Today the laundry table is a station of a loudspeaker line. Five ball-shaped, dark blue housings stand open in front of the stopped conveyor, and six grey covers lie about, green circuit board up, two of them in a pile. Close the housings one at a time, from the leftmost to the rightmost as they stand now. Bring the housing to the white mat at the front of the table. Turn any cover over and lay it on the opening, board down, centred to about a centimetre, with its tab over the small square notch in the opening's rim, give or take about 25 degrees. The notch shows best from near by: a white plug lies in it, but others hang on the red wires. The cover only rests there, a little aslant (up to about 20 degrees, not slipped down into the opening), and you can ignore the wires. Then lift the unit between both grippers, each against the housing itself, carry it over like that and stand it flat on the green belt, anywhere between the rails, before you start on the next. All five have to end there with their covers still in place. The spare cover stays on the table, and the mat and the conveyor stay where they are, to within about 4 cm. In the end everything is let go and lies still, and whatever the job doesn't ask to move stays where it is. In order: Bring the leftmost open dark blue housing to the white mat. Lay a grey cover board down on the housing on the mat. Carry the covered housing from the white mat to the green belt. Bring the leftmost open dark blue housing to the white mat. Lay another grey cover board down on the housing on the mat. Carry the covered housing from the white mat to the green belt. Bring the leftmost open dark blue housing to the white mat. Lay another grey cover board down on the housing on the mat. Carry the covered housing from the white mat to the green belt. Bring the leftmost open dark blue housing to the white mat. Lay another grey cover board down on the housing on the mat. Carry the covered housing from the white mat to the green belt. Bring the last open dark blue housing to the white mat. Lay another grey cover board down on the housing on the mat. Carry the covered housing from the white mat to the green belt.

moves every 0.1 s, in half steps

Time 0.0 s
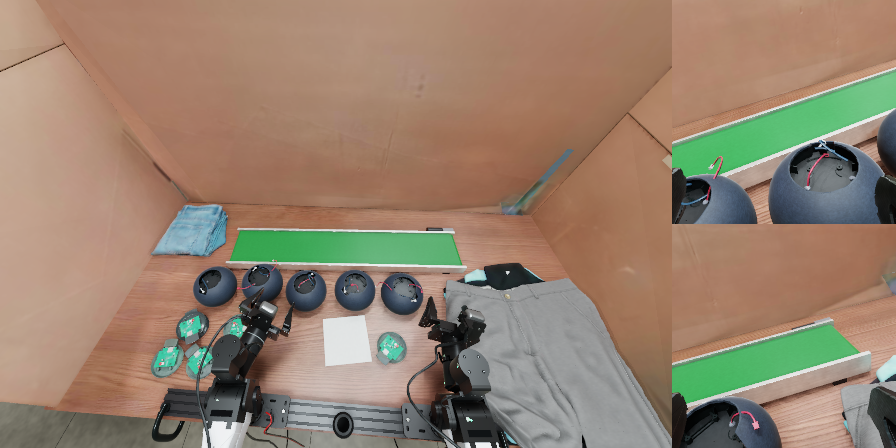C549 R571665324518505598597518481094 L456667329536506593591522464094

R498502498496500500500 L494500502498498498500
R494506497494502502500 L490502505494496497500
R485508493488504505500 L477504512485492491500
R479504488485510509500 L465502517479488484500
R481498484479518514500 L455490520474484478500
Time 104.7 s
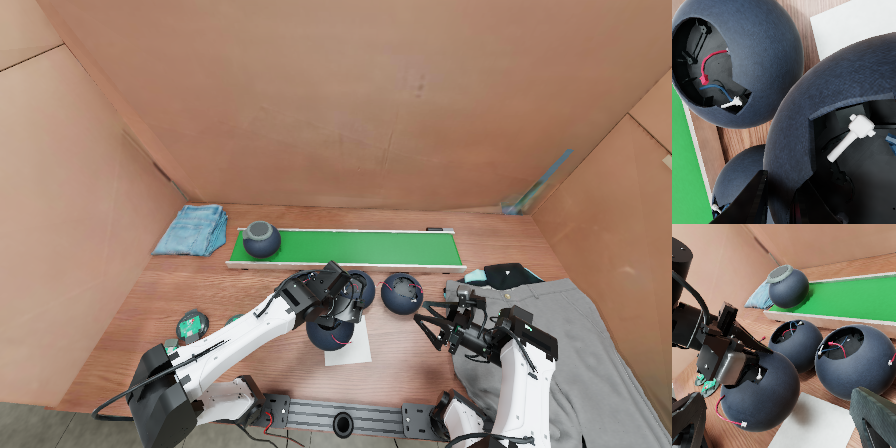C549 R546648311420516558557553563075 L496677326524590537477542412015

L554562455490530503490
L541562458490520503490
L533564465492514501490
L522568470492510501490
L506568473490506503490
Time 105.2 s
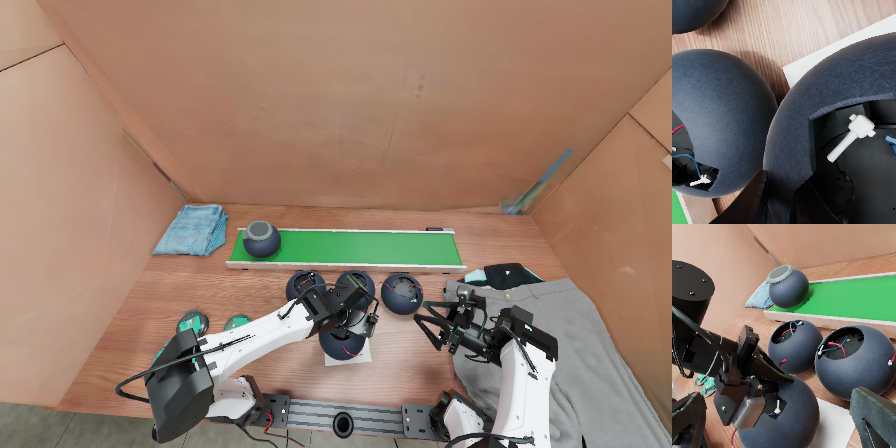C549 R546648311420516558557553563075 L505686322527590533468541415015

L498562478492506503490
L498558480492506503490
L498546480492506503528
L500538480492506503528
L502522482494506500521
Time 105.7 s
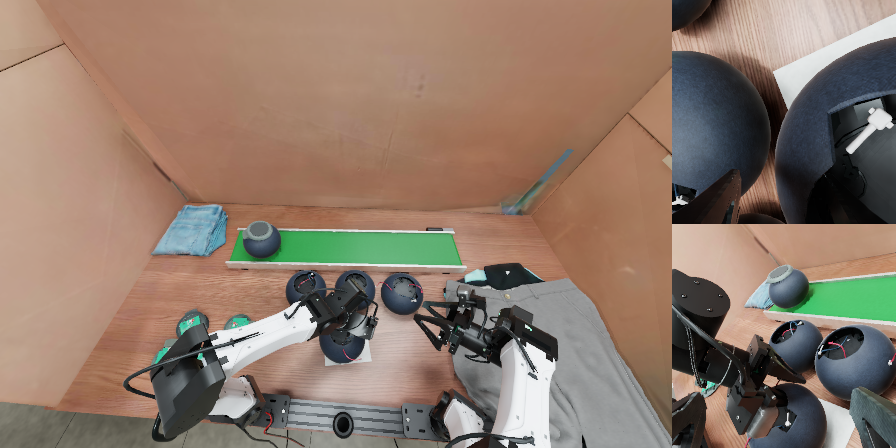C549 R546648311420516558557553563075 L505690323528590534468542415041

L502516482492506503500
L498496478492504503500
L496476474492504503500
L474462474490502503500
L454452476492500501500
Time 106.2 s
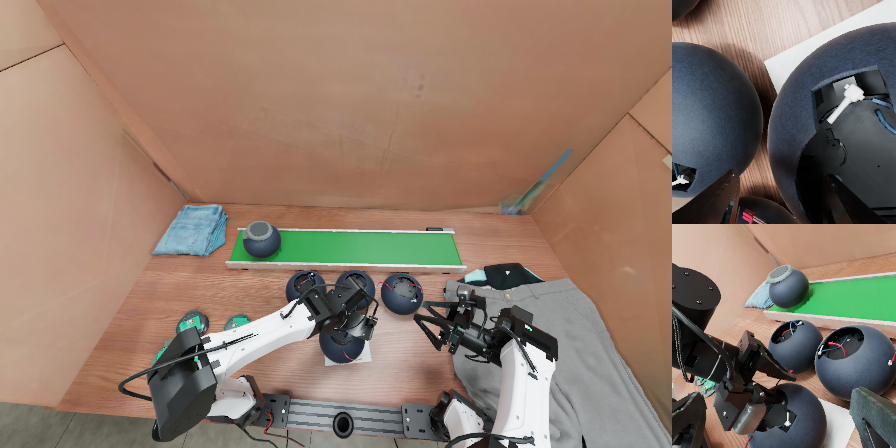C549 R546648311420516558557553563075 L502686320524592530467537413042

L462464481494500497500
L451482490492498497500
L435500491486496503500
L419506489482496505500
L419514487482498503532
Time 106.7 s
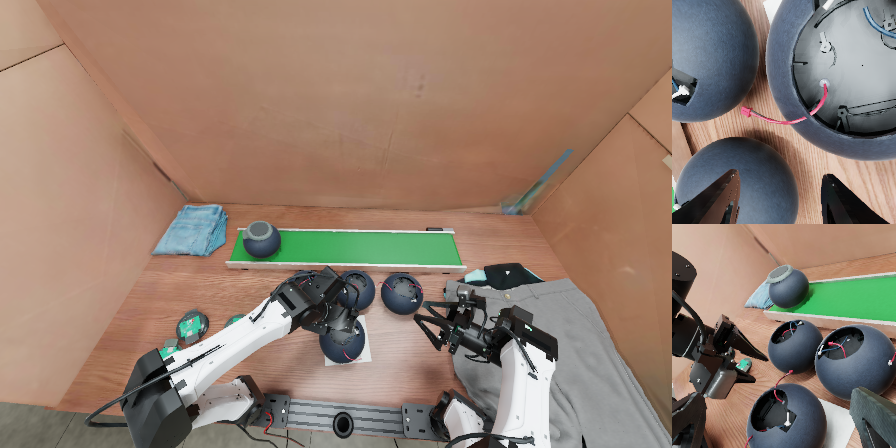C549 R546648311420516558557553563075 L488679321520594529475534409050

L418522485482498503532
L416532481480500506515
L438538475480504506500
L438540475480504504500
L430540474478502504500
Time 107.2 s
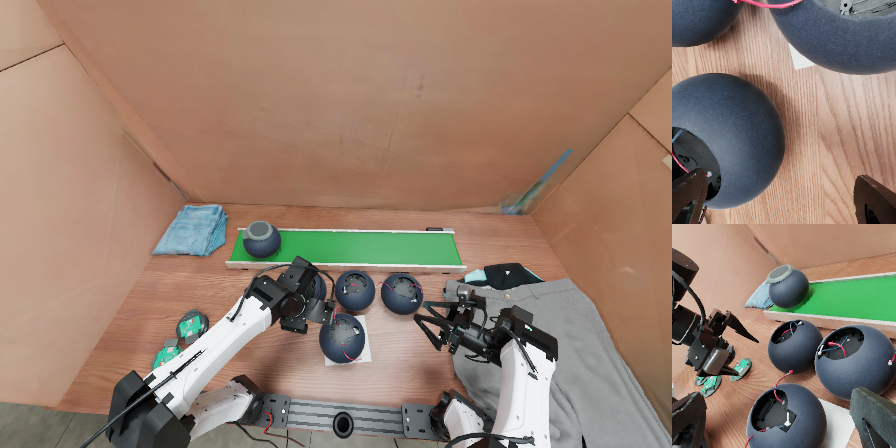C549 R546648311420516558557553563075 L475679323515595526480529406074

L418542475478500506500
L444538475482504501500
L444538473480506502500
L436540473478504502500
L424540474478502502500
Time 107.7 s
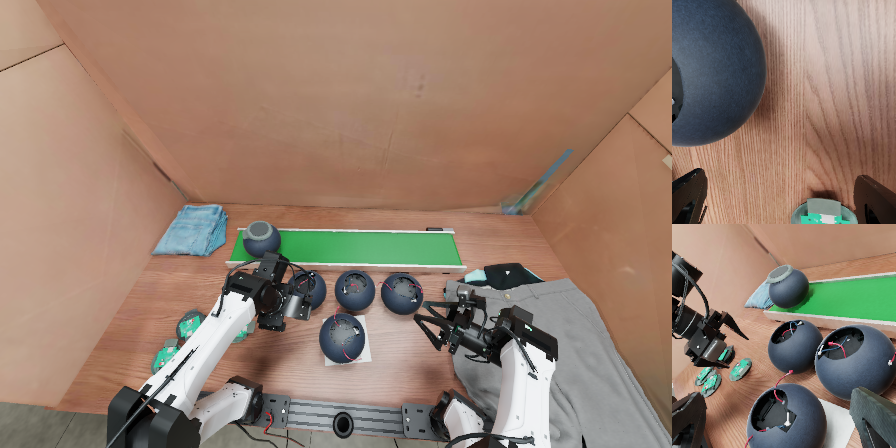C549 R546648311420516558557553563075 L459681323509597520488521403074

L446538474480506500500
L448540472478506500500
L442544473476504500500
L430544476476500500500
L450538478480504498500
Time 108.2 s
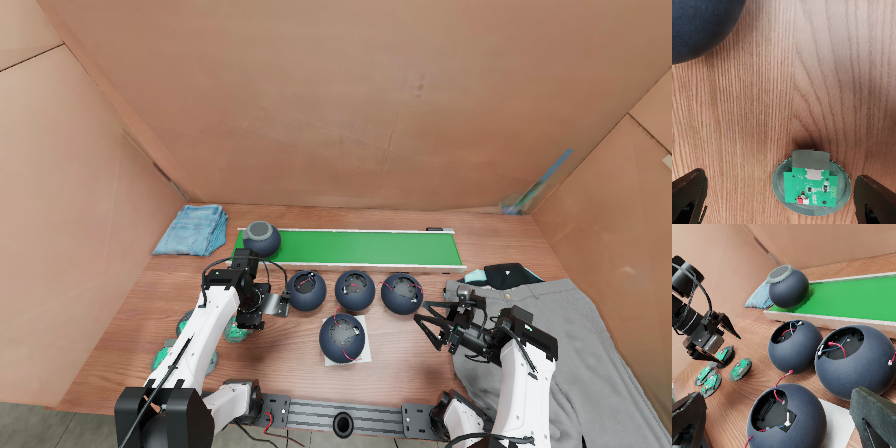C549 R546648311420516558557553563075 L441684324504599513495514401074

L450536480482506498500
L442534483482504499500
L437532485480502500500
L449526486484504499500
L459522489488504499500
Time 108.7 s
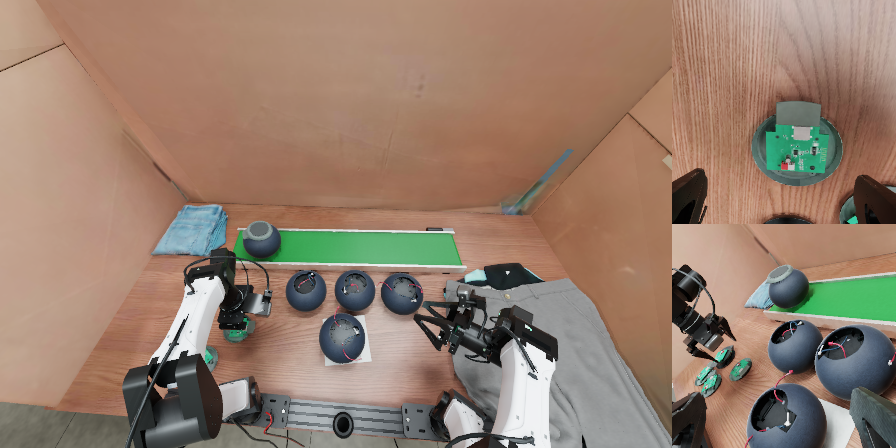C549 R546648311420516558557553563075 L428687323501600505500505400074

L465520489488504499500
L471520490488504497500
L477520490490504497500
L483518489490504495500
L487518489492504495500
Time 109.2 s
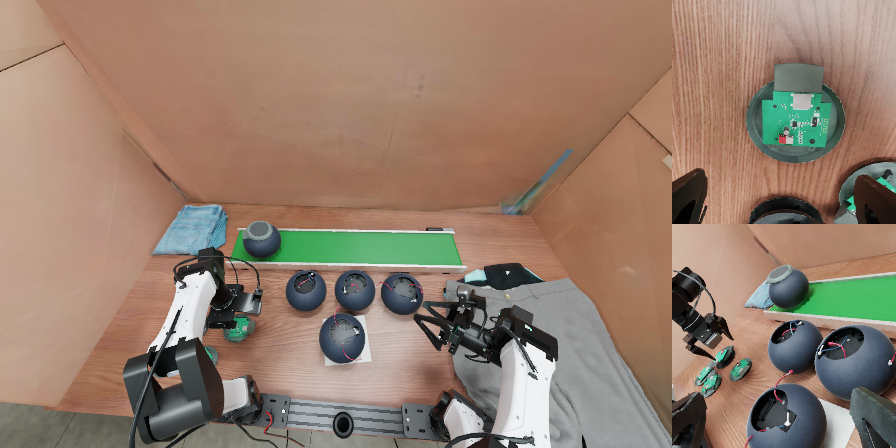C549 R546648311420516558557553563075 L421688323499600503502503400074

L491518489492504495500
L493518489492504495500
L493518491492504495500
L493518491492502495500
L499518488494504495500
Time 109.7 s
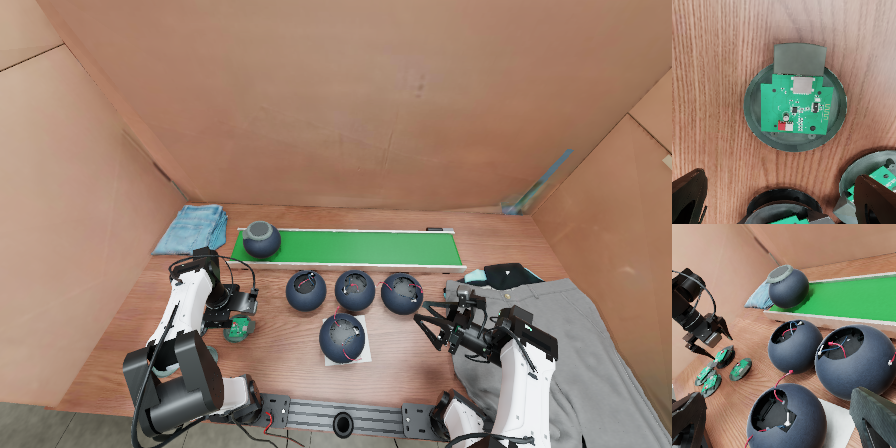C549 R546648311420516558557553563075 L417689323498600501503501400074

L503516488494504495500
L507516489493504493500
L507516489493504493500
L507516489493504493500
L509518487493504493500
